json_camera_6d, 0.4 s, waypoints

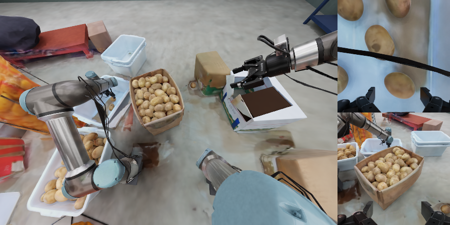R 286 -152 447, -63 9 77, 36 -84 41, 87. L -628 -171 1079, 4 44 90, -94 -30 19, 83. Camera 941, -4 -45 -89
{"right": {"position": [0.286, -0.152, 0.447], "rotation": [-0.681, -0.537, -0.497, 0.365, -0.838, 0.405], "gripper": 0.087}, "left": {"position": [-0.628, -0.171, 1.079], "rotation": [-0.347, 0.845, -0.406, -0.937, -0.296, 0.185], "gripper": 0.083}}

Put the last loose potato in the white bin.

{"right": {"position": [0.287, -0.152, 0.447], "rotation": [-0.678, -0.544, -0.494, 0.370, -0.834, 0.410], "gripper": 0.087}, "left": {"position": [-0.579, -0.233, 0.949], "rotation": [-0.346, 0.843, -0.411, -0.938, -0.294, 0.186], "gripper": 0.082}}
